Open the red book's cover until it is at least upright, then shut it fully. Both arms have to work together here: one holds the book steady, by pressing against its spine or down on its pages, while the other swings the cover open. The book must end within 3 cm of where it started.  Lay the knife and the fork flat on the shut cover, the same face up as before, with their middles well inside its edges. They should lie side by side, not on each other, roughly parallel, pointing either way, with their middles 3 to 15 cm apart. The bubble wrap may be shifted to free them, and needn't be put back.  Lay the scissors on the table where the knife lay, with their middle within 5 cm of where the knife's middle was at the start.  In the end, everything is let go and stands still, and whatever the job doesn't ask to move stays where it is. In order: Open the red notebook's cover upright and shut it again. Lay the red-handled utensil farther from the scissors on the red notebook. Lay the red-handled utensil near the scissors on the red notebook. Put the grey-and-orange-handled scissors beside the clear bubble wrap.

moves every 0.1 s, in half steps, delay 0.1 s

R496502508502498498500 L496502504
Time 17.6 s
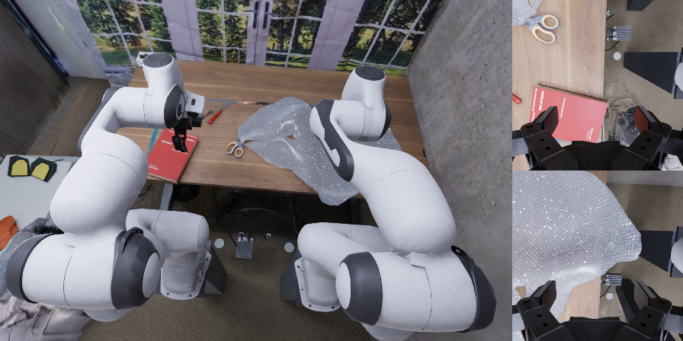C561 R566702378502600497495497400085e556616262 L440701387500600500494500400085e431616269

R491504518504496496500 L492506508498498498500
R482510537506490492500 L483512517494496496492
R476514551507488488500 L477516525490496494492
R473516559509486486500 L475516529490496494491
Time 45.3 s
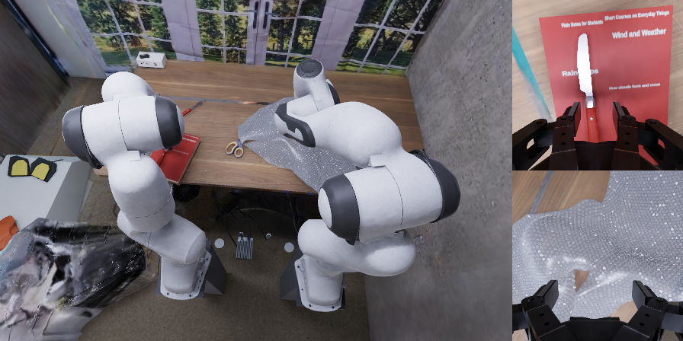C561 R548714418517596521536514408080e551608297 L404754418500600500592500460037e434614337

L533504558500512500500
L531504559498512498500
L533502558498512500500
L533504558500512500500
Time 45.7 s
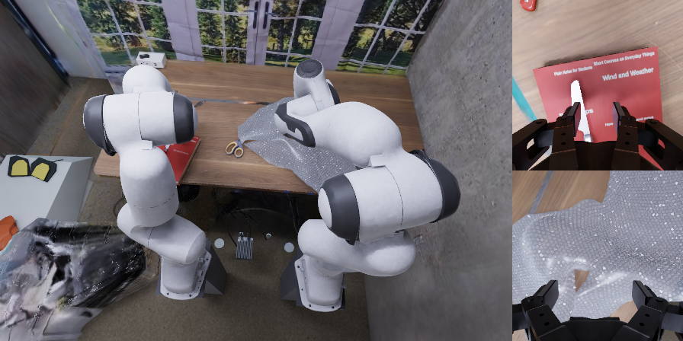C561 R548714418517596521536514408080e551608297 L411755430500600500588500452037e440618345

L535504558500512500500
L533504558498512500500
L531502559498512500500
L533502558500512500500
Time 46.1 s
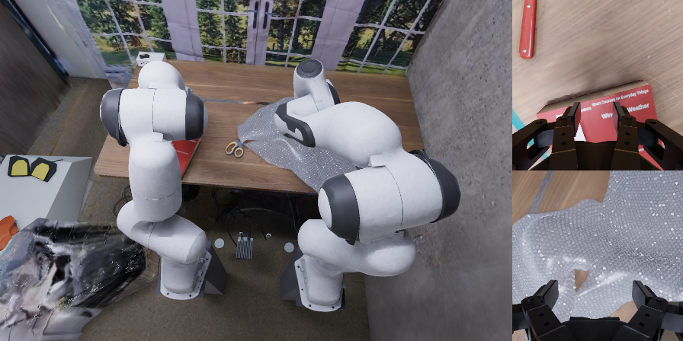C561 R548714418517596521536514408080e551608297 L420756444499600500582500443037e444623352

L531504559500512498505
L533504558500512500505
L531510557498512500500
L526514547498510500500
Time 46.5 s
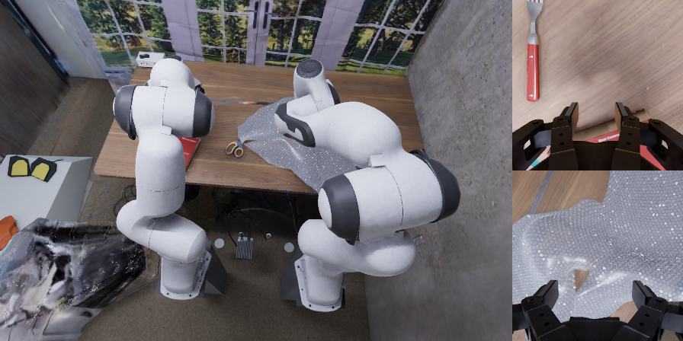C561 R548714418517596521536514408080e551608297 L427757455500600500576500435042e446628359

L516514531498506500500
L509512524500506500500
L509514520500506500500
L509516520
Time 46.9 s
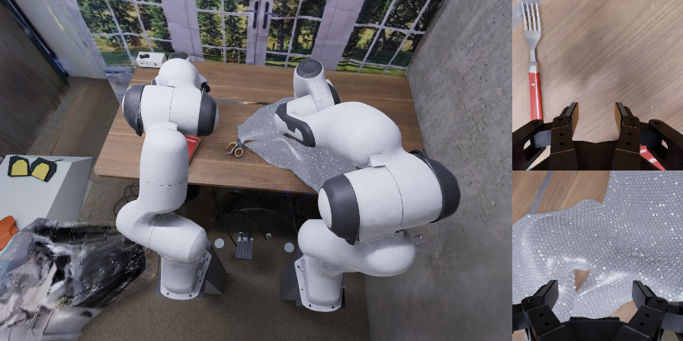C561 R548714418517596521536514408080e551608297 L430760461500600500573500432042e448633363

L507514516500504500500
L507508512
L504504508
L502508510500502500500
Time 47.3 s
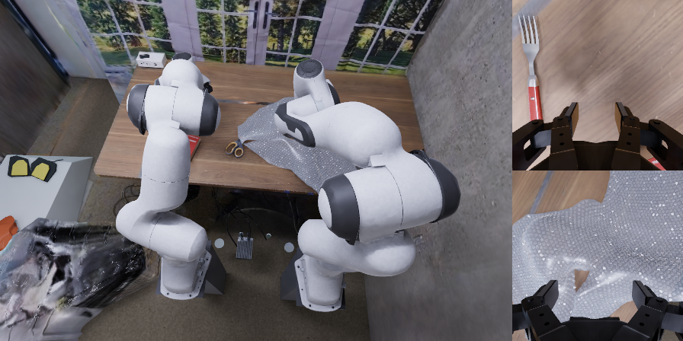C561 R548714418517596521536514408080e551608297 L431762463500600500572500430042e448636366

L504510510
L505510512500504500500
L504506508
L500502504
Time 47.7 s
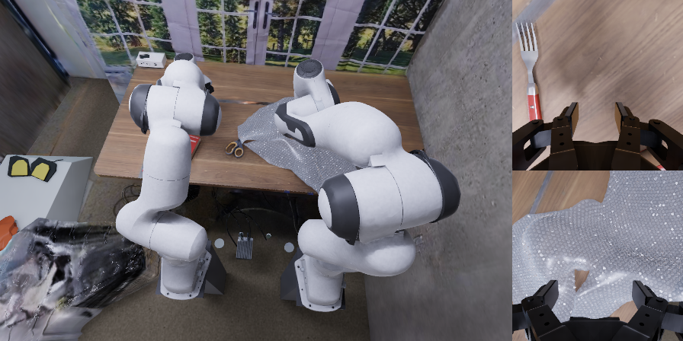C561 R548714418517596521536514408080e551608297 L432764465500600500570500428042e449637367

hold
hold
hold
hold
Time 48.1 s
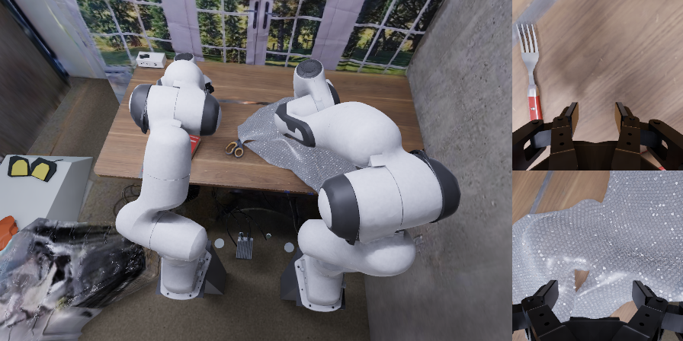C561 R548714418517596521536514408080e551608297 L432764465500600500570500429042e448638367

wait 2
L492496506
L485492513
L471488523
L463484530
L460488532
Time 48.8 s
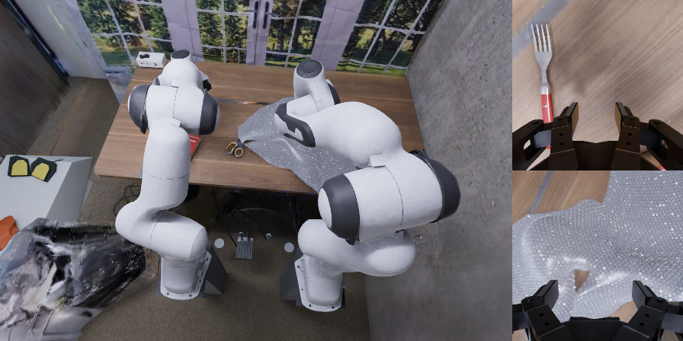C561 R548714418517596521536514408080e551608297 L427762469500600500570500429042e447639369

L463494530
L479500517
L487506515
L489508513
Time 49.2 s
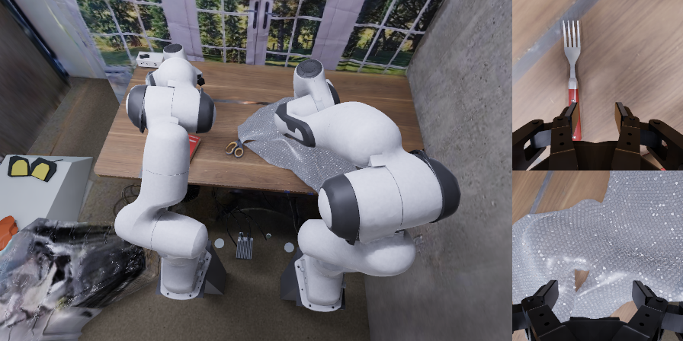C561 R548714418517596521536514408080e551608297 L422761473500600500570500429042e444642371

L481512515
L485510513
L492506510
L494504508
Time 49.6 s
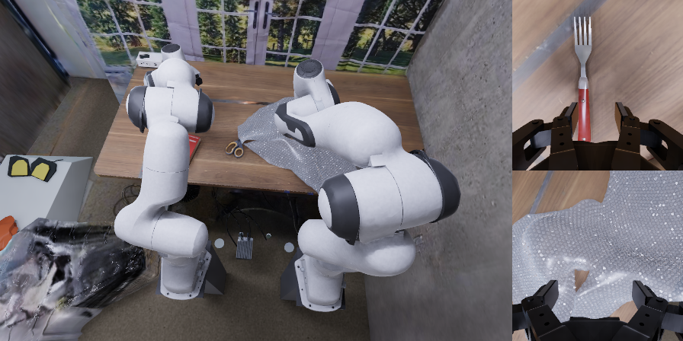C561 R548714418517596521536514408080e551608297 L419763476500600500570500429042e443645373

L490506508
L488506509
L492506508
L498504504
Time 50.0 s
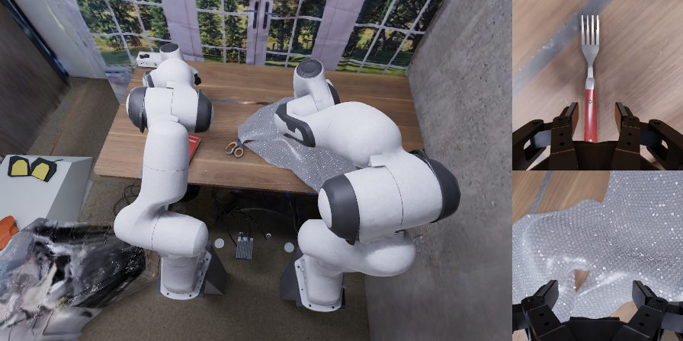C561 R548714418517596521536514408080e551608297 L417764477500600500570500429042e442646375

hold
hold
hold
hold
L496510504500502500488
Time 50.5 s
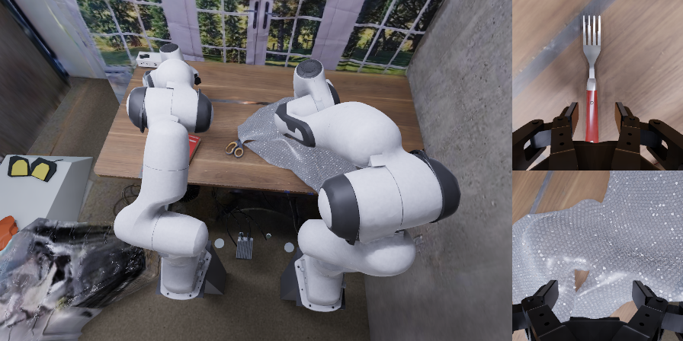C561 R548714418517596521536514408080e551608297 L417764478500600500570500429042e442648375

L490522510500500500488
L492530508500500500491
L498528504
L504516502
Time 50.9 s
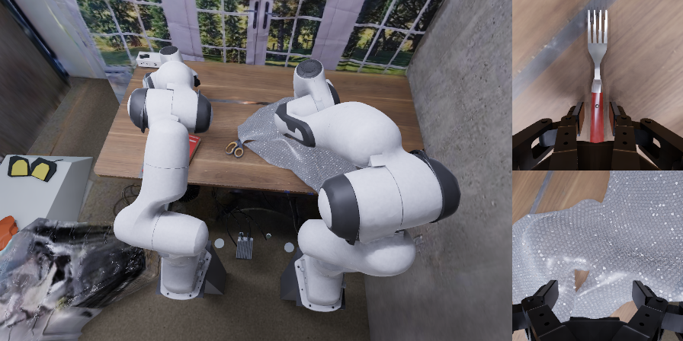C561 R548714418517596521536514408080e551608297 L416769479500600499570499428029e441650377

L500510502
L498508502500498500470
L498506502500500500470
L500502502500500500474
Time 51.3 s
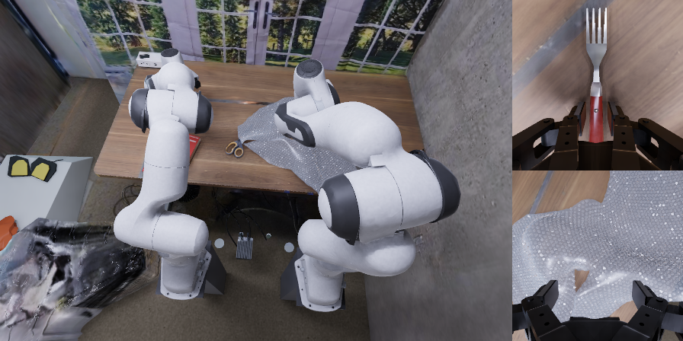C561 R548714418517596521536514408080e551608297 L416771479500600499570499428016e441651378

L500500500500500500484
L500502500500500500485
L500502500500500500485
L500492498500500500485
L500482498
L500452492
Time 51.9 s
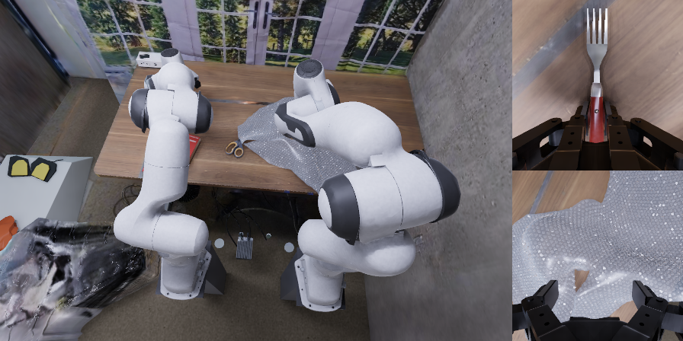C561 R548714418517596521536514408080e551608297 L416770479500600500570499428015e441650377

L499432484
L497430480
L499446480
L499478488
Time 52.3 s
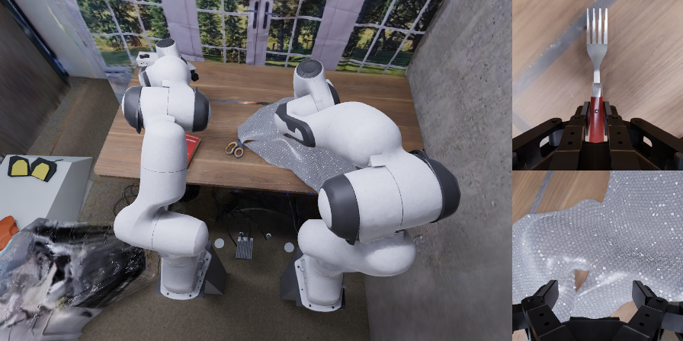C561 R548714418517596521536514408080e551608297 L416756477501600500570499428015e441643373

L500496494
hold
hold
hold
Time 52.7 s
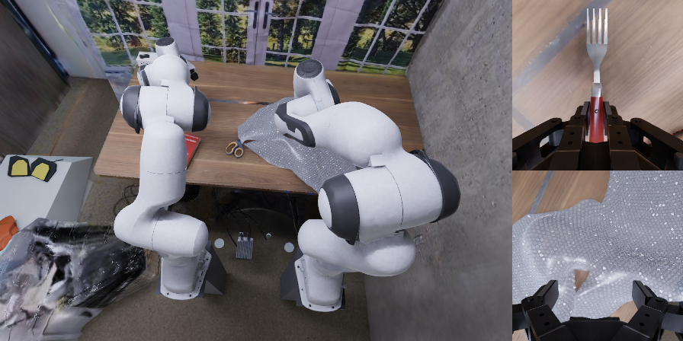C561 R548714418517596521536514408080e551608297 L416756476501600499570499428015e441641372

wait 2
L499500484500496500490
L499500470500494500490
L499500448502490502490
L499500436502488502490
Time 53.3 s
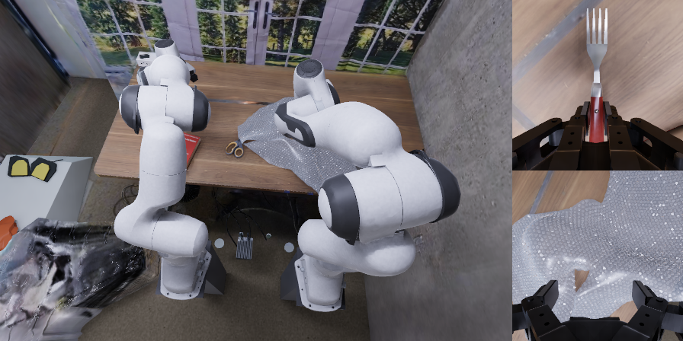C561 R548714418517596521536514408080e551608297 L415756472500600499572499431015e441639369

L498500428500486500490
L497500430500486500490
L497500432500488500490
L501502430502488500490
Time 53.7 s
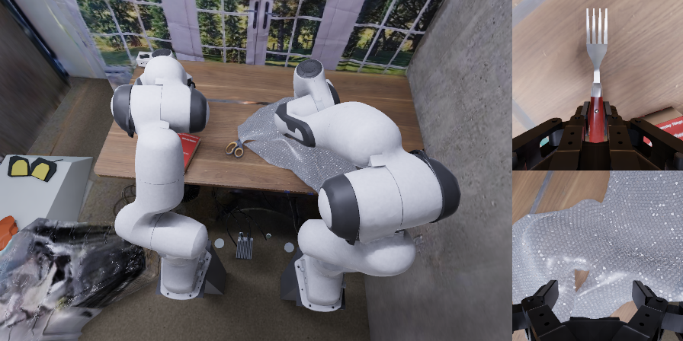C561 R548714418517596521536514408080e551608297 L415756456500600499579499439015e442630361

L499500432502486500490
L497498432502486502490
L499500432500486502490
L501500432500486500490
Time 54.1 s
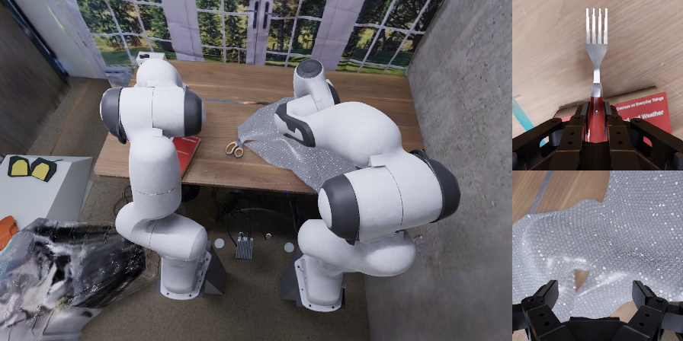C561 R548714418517596521536514408080e551608297 L414756443500600500585500447015e441623353

L497500432500488500490
L495498432502488500490
L499498432502486500490
L499500432500486502490
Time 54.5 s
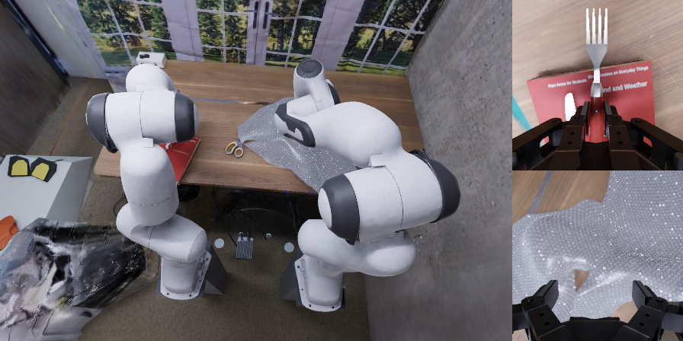C561 R548714418517596521536514408080e551608297 L414756427501600500590499457015e438617343

L497500432500486502490
L497500438500488500490
L498498460502494500490
L497502470502494502490
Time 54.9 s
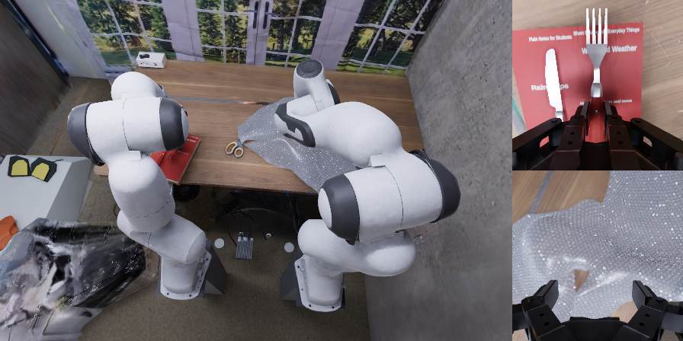C561 R548714418517596521536514408080e551608297 L413756415500600499594499465015e435613335

L501508472500494502490
L500512464500496500490
L497504476
L497506486
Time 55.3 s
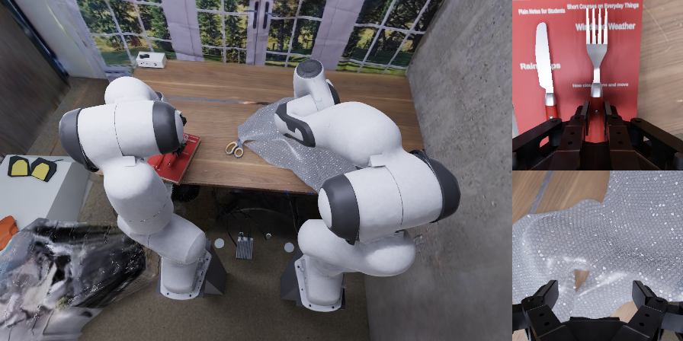C561 R548714418517596521536514408080e551608297 L413758409500600500595500468015e434612333

L500510490500498500490
L500514490
L500512492
L498506498
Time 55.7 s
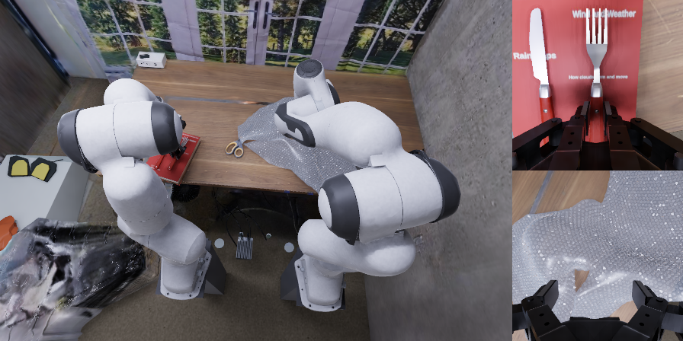C561 R548714418517596521536514408080e551608297 L413760407500600499595500468015e433612332

L498508502
L500512504
L500512502
L498508504
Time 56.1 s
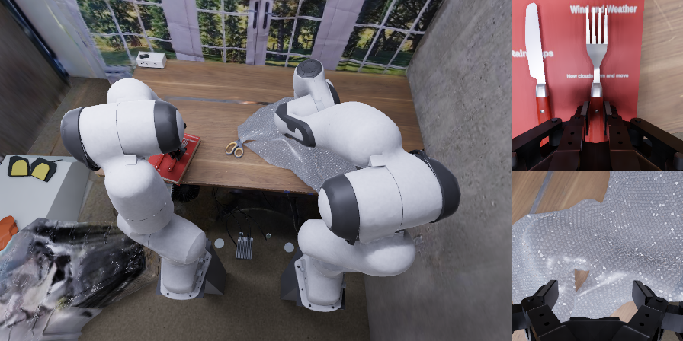C561 R548714418517596521536514408080e551608297 L414762406500600499595500468015e434613334

L498500504500500500520
L498500502500500500520
L500500502500500500520
L500500502500500500512
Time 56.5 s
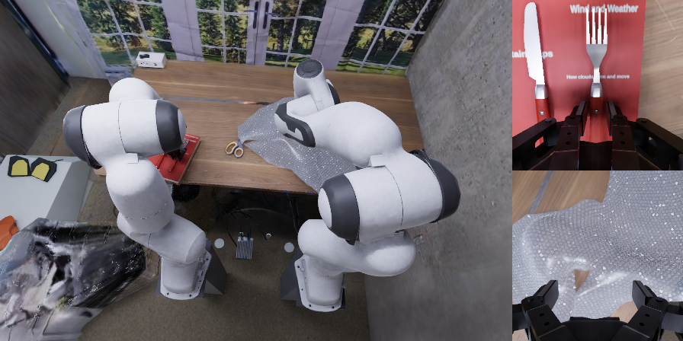C561 R548714418517596521536514408080e551608297 L413762406500600500595500468032e435613335

hold
hold
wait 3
L502490502
L504478502
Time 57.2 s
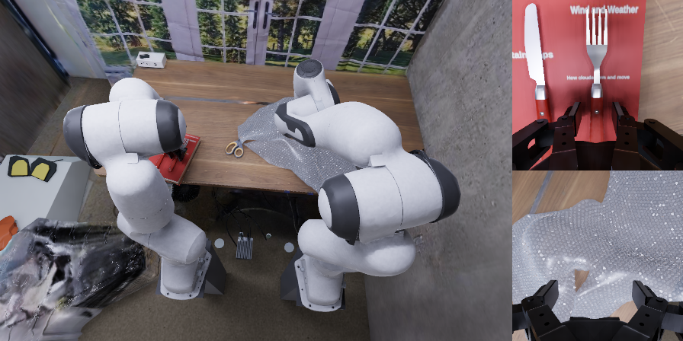C561 R548714418517596521536514408080e551608297 L413762407500600500595500468035e434613334

L518464507500502500500
L531460511500504500500
L547474518500506500495
L555488521500508500495
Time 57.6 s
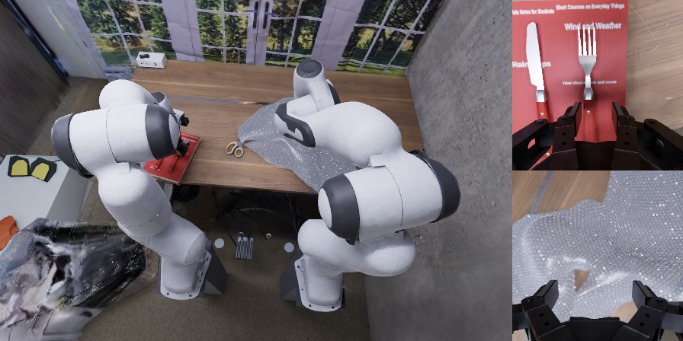C561 R548714418517596521536514408080e551608297 L418755409500600500594500467034e433611329

L561500521500508500494
L563504521500508500500
L561504521500508500500
L559504523500506500500
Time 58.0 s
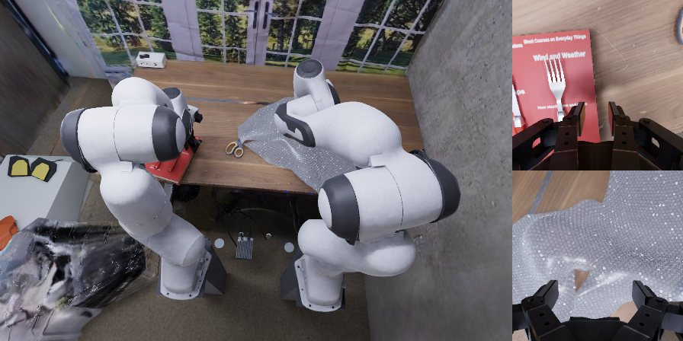C561 R548714418517596521536514408080e551608297 L432755414500600500592500460028e437612331

L559502523500506500500
L559502523500508500500
L561502523500508500494
L561504523500508500494
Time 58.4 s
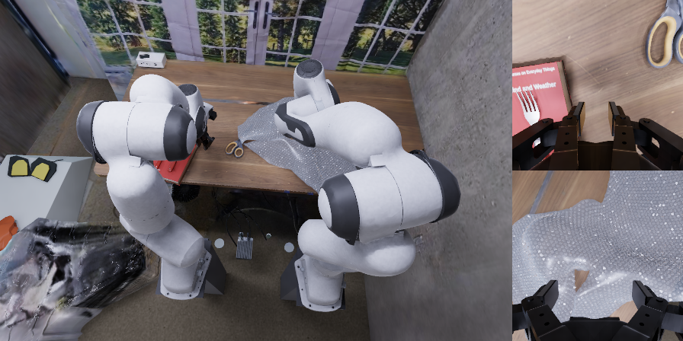C561 R548714418517596521536514408080e551608297 L443756418500600500589500455027e441613334

L561504523500508500494
L561504523500506500500
L555510521500506500500
L547514518500506500500
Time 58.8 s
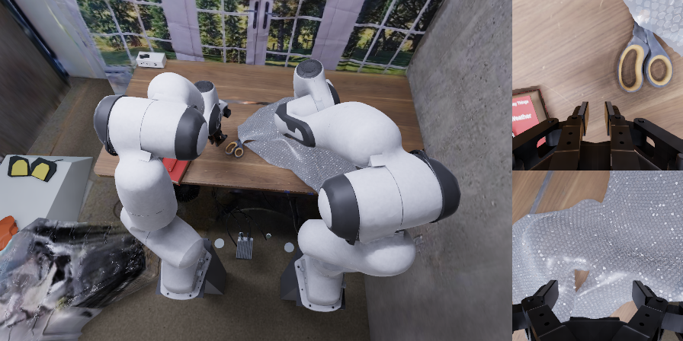C561 R548714418517596521536514408080e551608297 L458757423500600500587500450020e447616338

L531514513
L523512511500504500500
L518514509
L518516507500504500500
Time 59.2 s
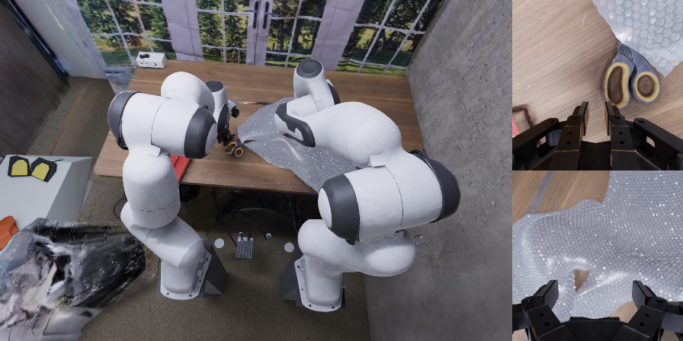C561 R548714418517596521536514408080e551608297 L463760425500600500585500448020e451618341

L516514507
L510508506
L506504506
L506506506500502500500
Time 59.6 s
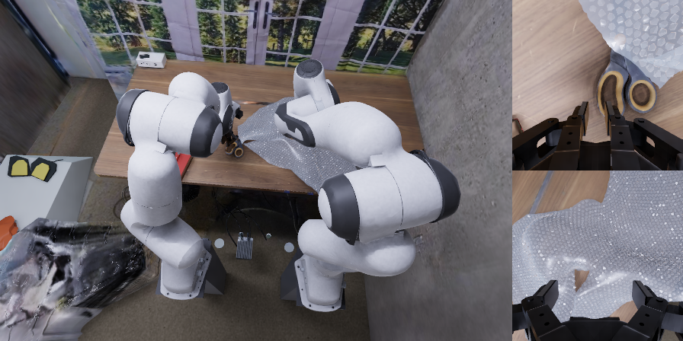C561 R548714418517596521536514408080e551608297 L466762426500600499585500447020e453619343

L508508506
L512510505500504500500
L508506504
hold
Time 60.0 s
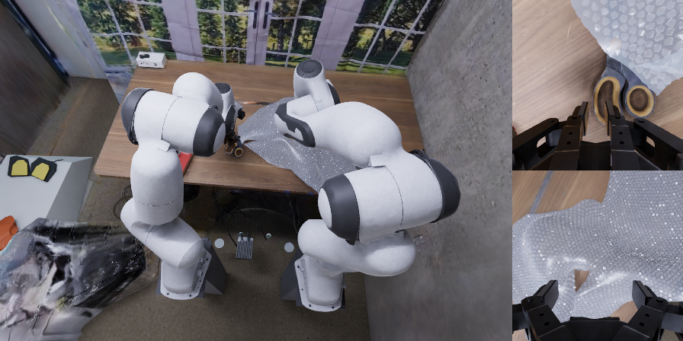C561 R548714418517596521536514408080e551608297 L468764427500600499584500445020e454621345

hold
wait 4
L496510498500498500500
L494522498500496500500
L494530500
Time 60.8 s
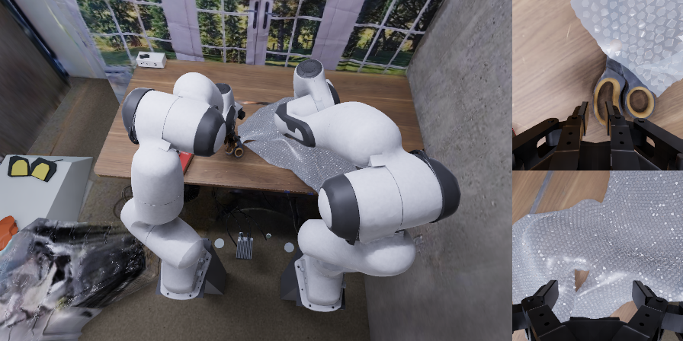C561 R548714418517596521536514408080e551608297 L468765427500600499584500446020e455621345

L500528502
L504518504
L502512504
L500508502500500500480
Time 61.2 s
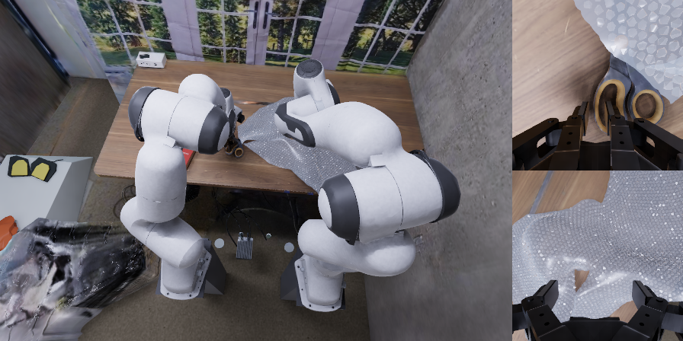C561 R548714418517596521536514408080e551608297 L467770427500600499584500446020e456623348

L500506502500500500480
L502504502500500500484
L502502502500500500492
L502502502500500500491
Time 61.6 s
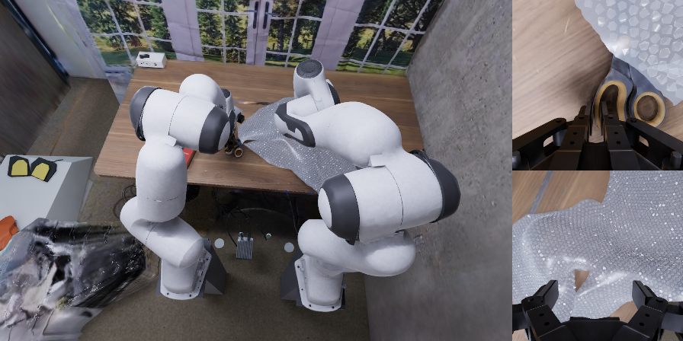C561 R548714418517596521536514408080e551608297 L467770427500600499584500446008e456624349

L502502502500500500491
L496500502500494500491
L488496501500490500491
L474496499500480500491
L466494498500472500491
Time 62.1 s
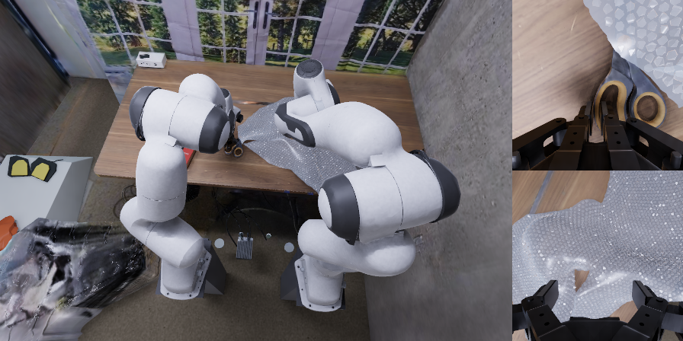C561 R548714418517596521536514408080e551608297 L465770427500600499588500452008e456624349

L466490496500474500491
L472486497500478500491
L482488497500484500491
L488476497500492500491
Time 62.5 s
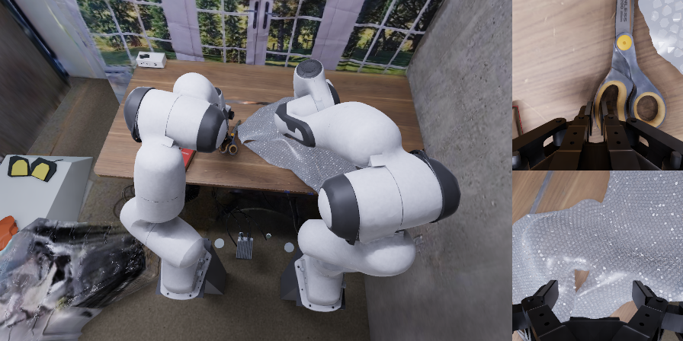C561 R548714418517596521536514408080e551608297 L459769427500600500595500468008e454622348

L494462496
L496468496
L496486496
L498504496
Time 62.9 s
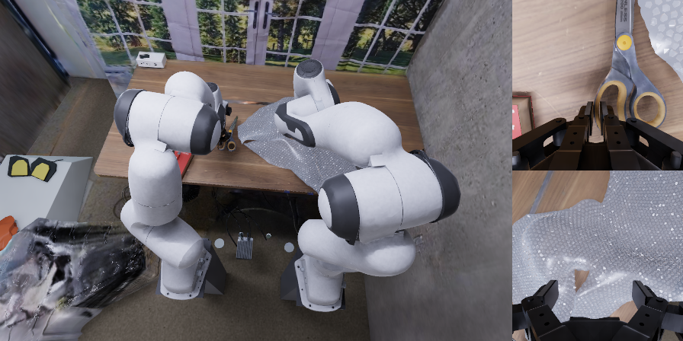C561 R548714418517596521536514408080e551608297 L457763426500600500595499470008e452620344

hold
hold
hold
hold
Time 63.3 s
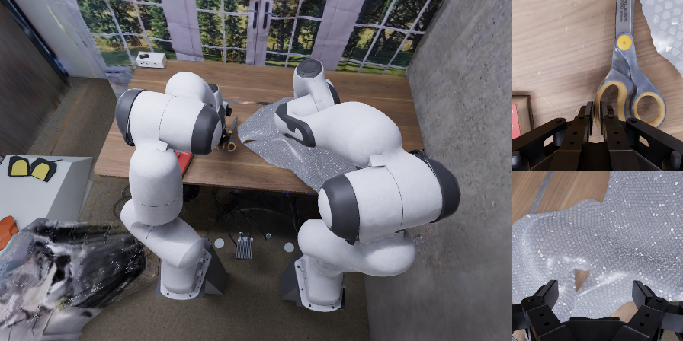C561 R548714418517596521536514408080e551608297 L458764426500600500595500470008e452620344

hold
hold
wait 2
L497500514
L491502526
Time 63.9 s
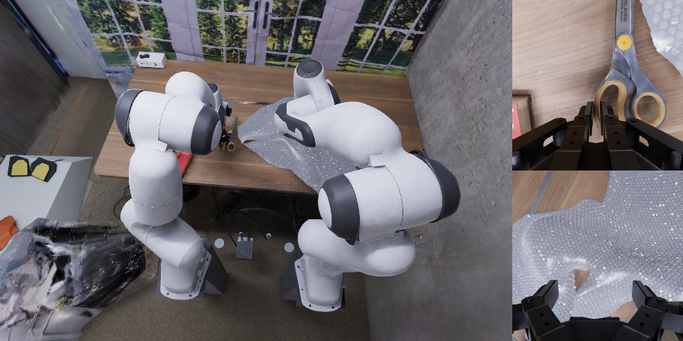C561 R548714418517596521536514408080e551608297 L457763427500600500595500470008e452620345

L484502551
L481506563
L483504571
L483504569
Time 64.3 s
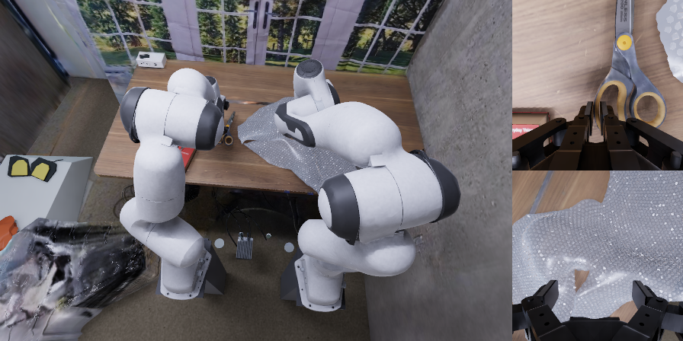C561 R548714418517596521536514408080e551608297 L454763436499600500595501470008e453623350

L483504567
L483504567
L483506567
L485506565
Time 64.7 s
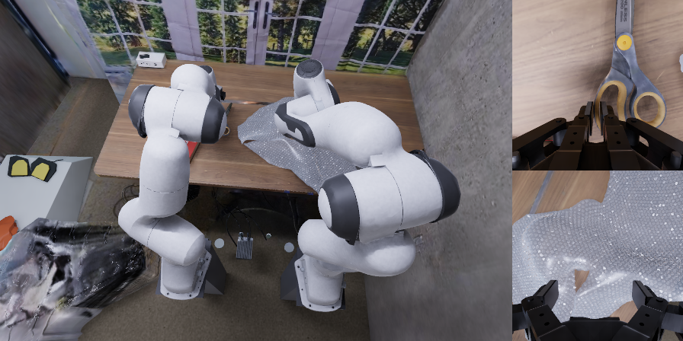C561 R548714418517596521536514408080e551608297 L450764450499600500595501470008e453629357

L492504540
L494508532
L495512530
L492516536
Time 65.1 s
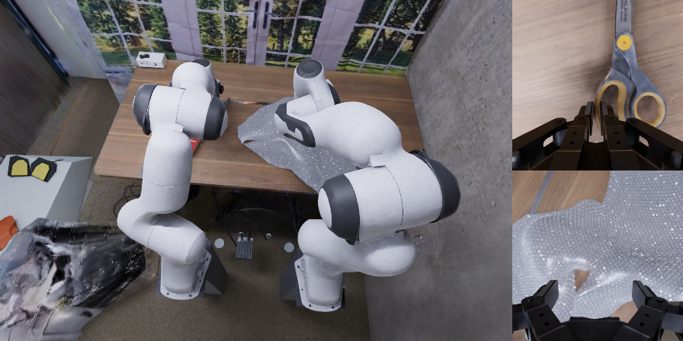C561 R548714418517596521536514408080e551608297 L447764458499600500595501470008e453634362

L495514526
L501512516
L501512512
L499516514
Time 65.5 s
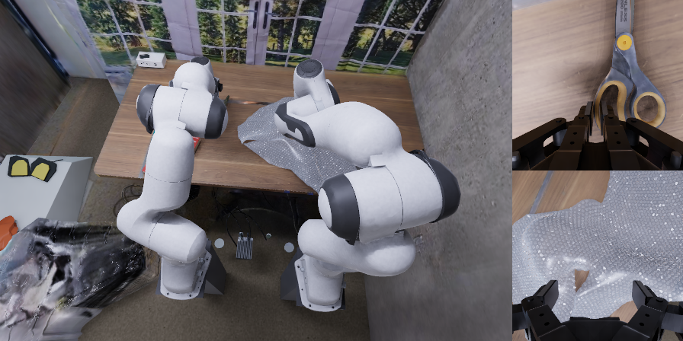C561 R548714418517596521536514408080e551608297 L446767463499600500595501470008e453637366

L499516514
L502510508
L502510504
L502512502
